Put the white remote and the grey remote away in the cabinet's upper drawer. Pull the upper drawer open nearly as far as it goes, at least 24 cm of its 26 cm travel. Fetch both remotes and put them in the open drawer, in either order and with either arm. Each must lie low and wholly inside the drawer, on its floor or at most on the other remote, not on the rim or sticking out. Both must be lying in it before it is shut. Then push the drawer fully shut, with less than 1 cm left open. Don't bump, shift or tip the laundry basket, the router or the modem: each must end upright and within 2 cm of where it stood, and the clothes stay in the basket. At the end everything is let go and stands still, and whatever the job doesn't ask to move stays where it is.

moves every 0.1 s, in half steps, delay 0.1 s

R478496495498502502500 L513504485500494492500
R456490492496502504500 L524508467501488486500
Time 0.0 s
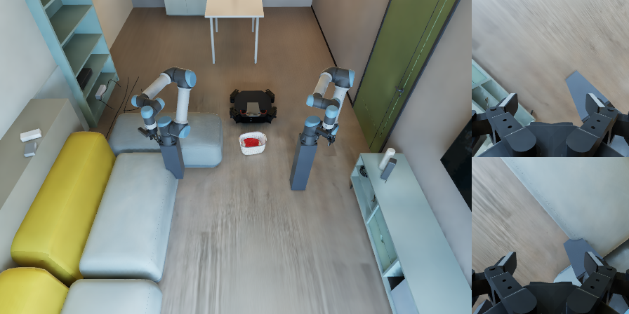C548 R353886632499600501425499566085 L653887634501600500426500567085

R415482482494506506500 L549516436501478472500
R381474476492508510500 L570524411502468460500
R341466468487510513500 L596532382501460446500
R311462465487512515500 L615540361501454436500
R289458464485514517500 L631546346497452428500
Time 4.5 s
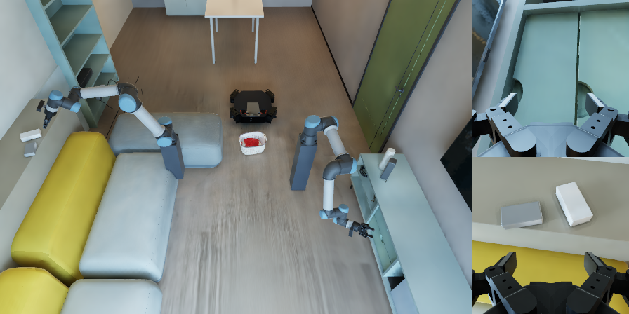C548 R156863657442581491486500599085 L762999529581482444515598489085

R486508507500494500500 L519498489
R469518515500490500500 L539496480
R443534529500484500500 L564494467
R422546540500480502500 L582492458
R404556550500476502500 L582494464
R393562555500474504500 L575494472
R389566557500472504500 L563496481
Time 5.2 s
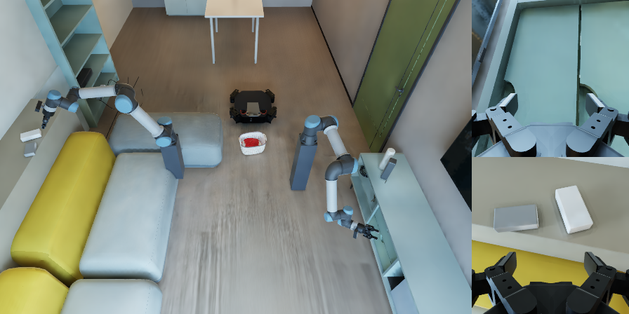C548 R147868662442581487478500598085 L771999525581482444515598490085

R385568559498470504500 L555496489
R385570559498470504500 L538496494
R385570561498470504500 L524498497
R397564553498474502500 L514494499
R410556548500476502500 L506490498
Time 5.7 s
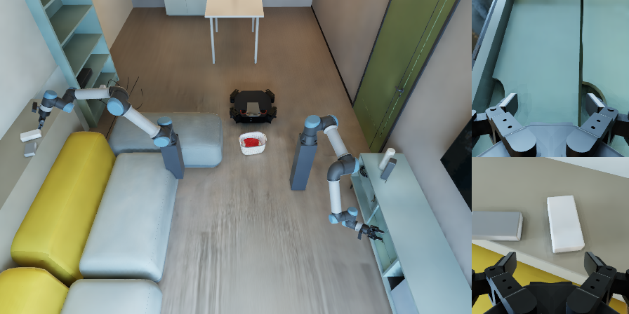C548 R130878670443579478463500593085 L778999524581482444515598490085

R438540535500484502500 L504484496
R461526522500490500500 L502478494
R479516513 L502474490
R490510506 L503470488
R496506502 L503472486
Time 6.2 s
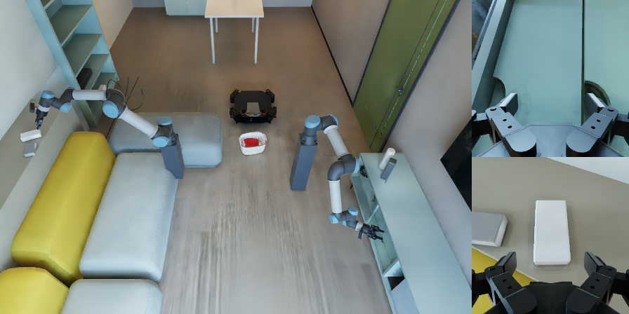C548 R121884675445579473456500590085 L779999524581482444515598490085

R498504502 L503474486
L503478488
L502480490
L502480490
L502480490
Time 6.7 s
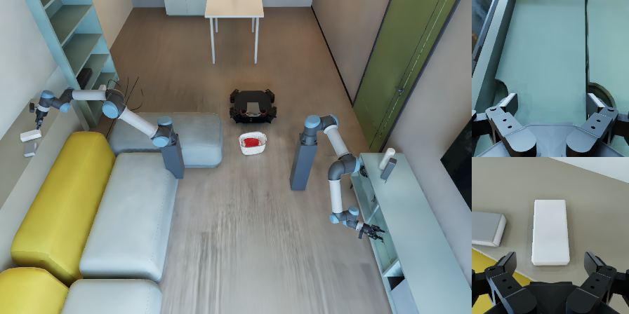C548 R120884675445579473456500590085 L779999523581482444515598491085

L498480490
L495482488
L491482488
L489482487
L478482489
L471482489
L457482488
L445482487
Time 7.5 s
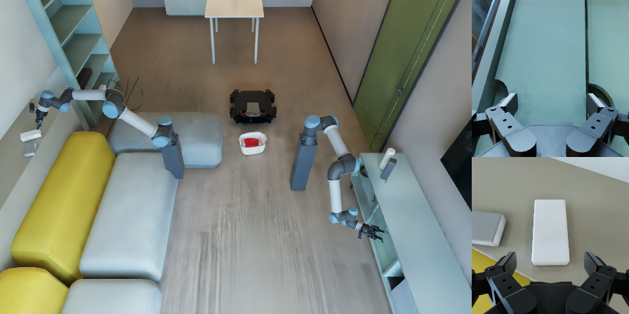C548 R120884675445579473456500590085 L777999523581483444515598491085

L428482489
L414484488
L398484489
L386484489
L374484488
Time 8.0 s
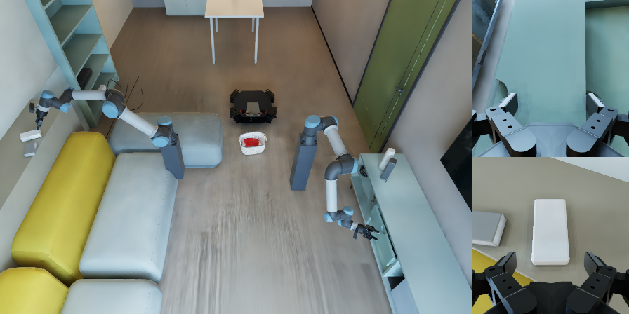C548 R120884675445579473456500590085 L767999523581483444515598491085

L368484488
L362484488
L360486489
L358486489
L358486489
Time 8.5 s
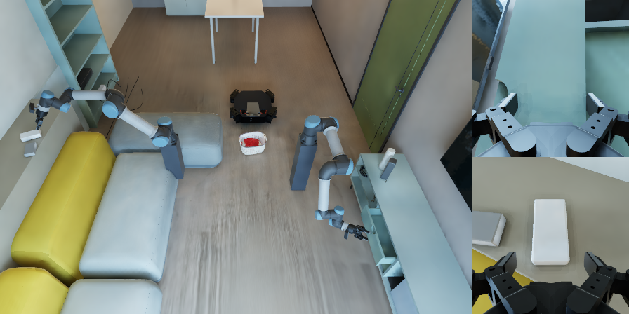C548 R120884675445579473456500590085 L748999523581482444515598491085

L358486489
L356486489
L362486488
L366486488
L384486489
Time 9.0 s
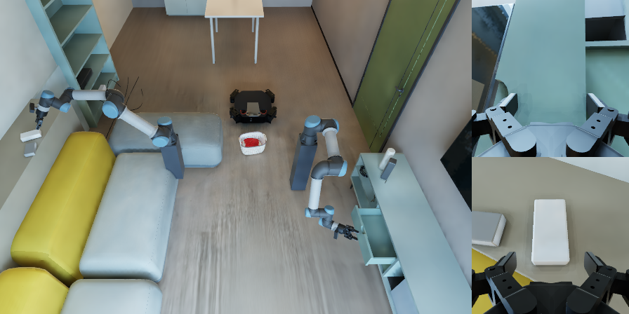C548 R120884675445579473456500590085 L729999523581482444515598491085

L400486489
L426486489
L450486490
L472498495
L486508501
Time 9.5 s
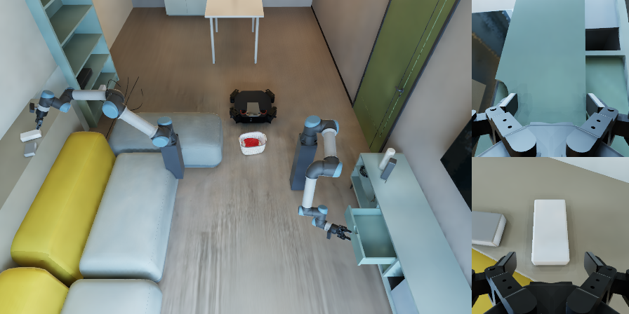C548 R120884675445579473456500590085 L717999523581482444515598491085

L492518502
L494526502
L494524502
L494518500
L474512499
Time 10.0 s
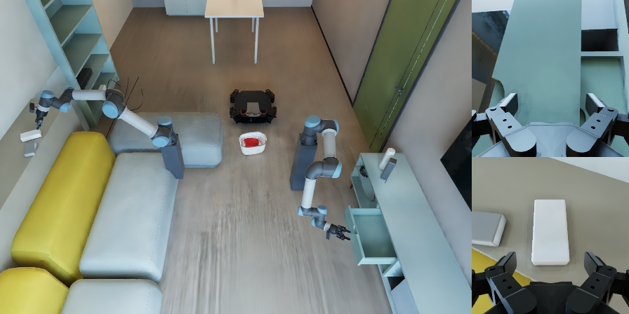C548 R120884675445579473456500590085 L716999523581482444515598490085

L456508498
L426500499
L402494499
L396490501
L396486501
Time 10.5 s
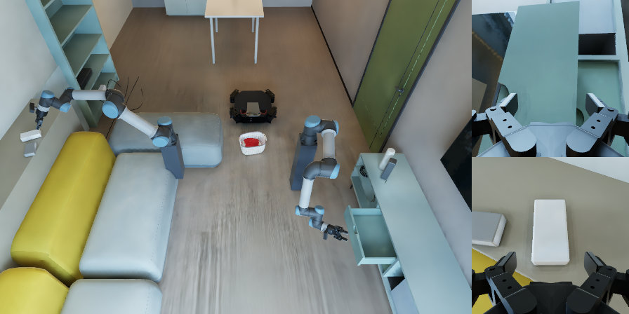C548 R120884675445579473456500590085 L709999523581481444515598489085

L422488500
L446490499
L468494498
L480496499
L490496498
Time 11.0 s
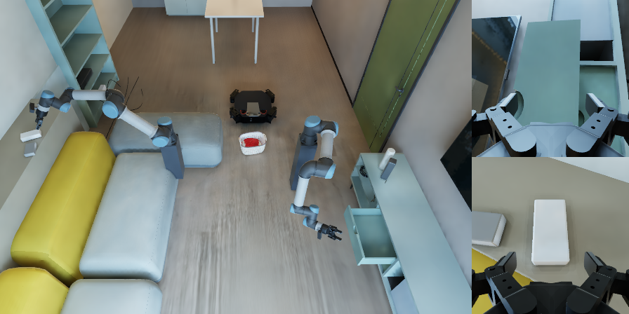C548 R120884675445579473456500590085 L699999523581481444515598490085

L496498498
hold
hold
L504500500
L504500500
L504500500
L504500500
L504500500
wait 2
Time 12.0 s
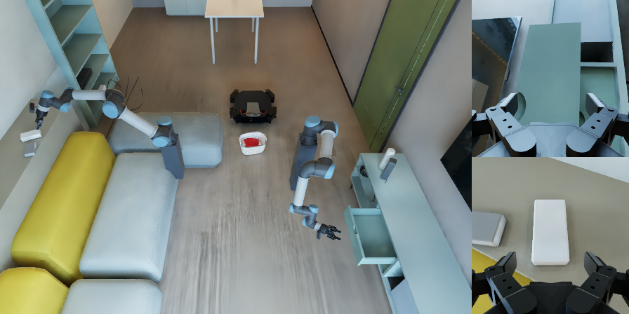C548 R120884675445579473456500590085 L697999523581482444515598490085

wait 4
R492518496
R486536493
R476560489
R469580485
R465586484
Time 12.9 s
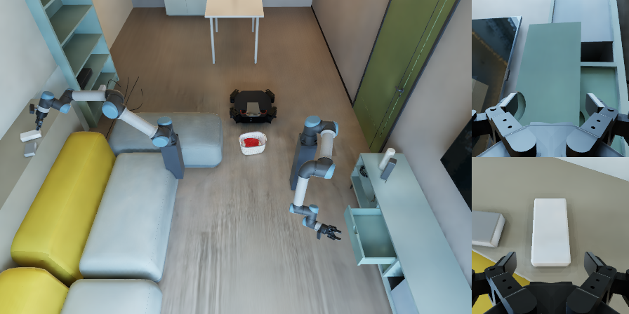C548 R119887675445579473456500590085 L698999523581481444515598490085

R465586482
R467576484
R469568487
R476550489
R484534493
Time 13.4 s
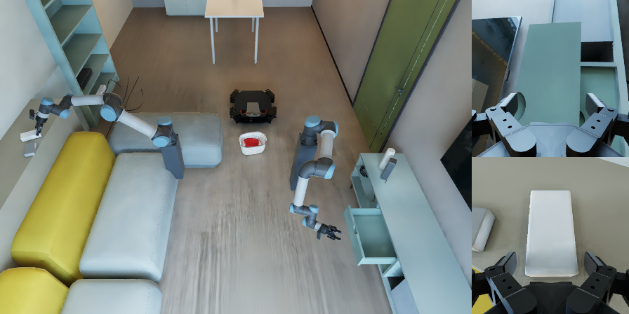C548 R114898672445579473456500590085 L698999523581481444515598490085

R490522496
R494516498
R496512500
R498510500
R498508500
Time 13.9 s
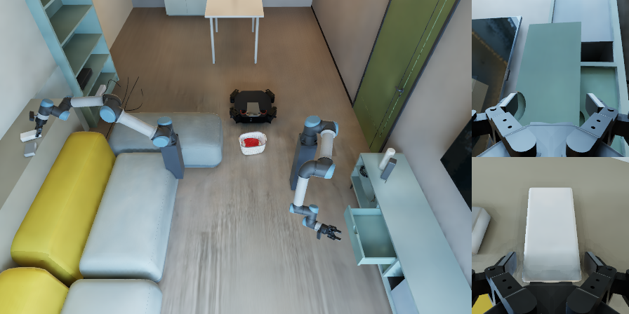C548 R113901672445579473456500590085 L698999523581481444515598489085

R498506500
hold
hold
hold
hold
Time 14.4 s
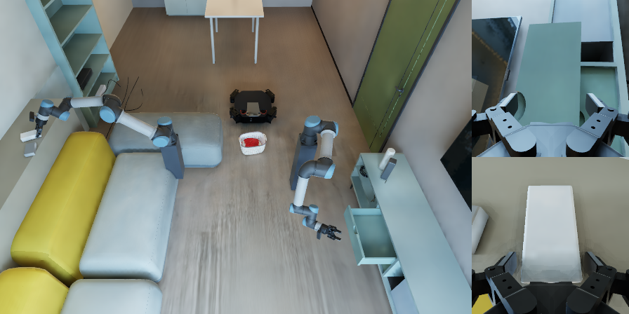C548 R113902672445579473456500590085 L698999523581481444515598489085

hold
R500498500500498500460
R502498500500498500460
R502498500500498500460
hold
R500500502500500500460
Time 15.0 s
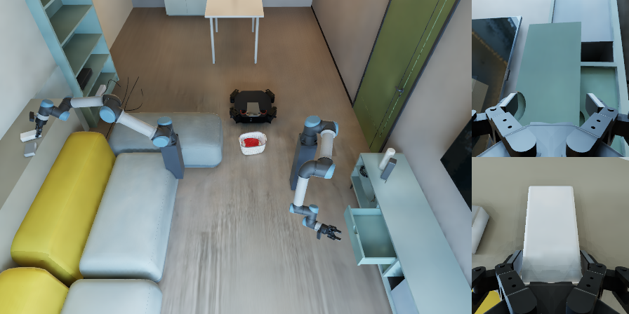C548 R113902671445579472455500589066 L698999523581481444515598489085

R500500502500500500460
R500500502500500500460
R500500502500500500460
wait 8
R500484500
R500470500
R500444500
